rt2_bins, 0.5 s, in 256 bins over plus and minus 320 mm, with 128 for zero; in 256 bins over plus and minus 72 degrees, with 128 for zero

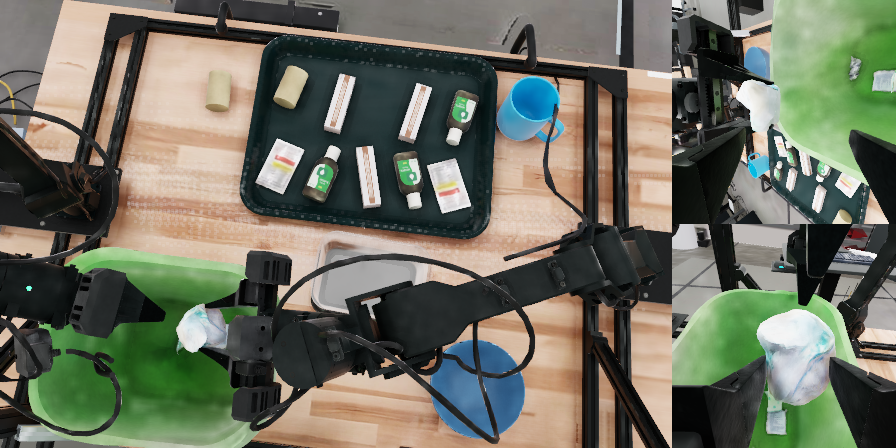R -198 140 310, 1 91 -41, 99 4 11, 43. L -189 216 339, -5 -71 -70, 5 70 -71, 74. Camera -222 -1 953, 25 2 -97, 12 -99 1

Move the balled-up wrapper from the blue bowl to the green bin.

0 131 134 125 133 137 120 255 128 128 128 128 128 128 17
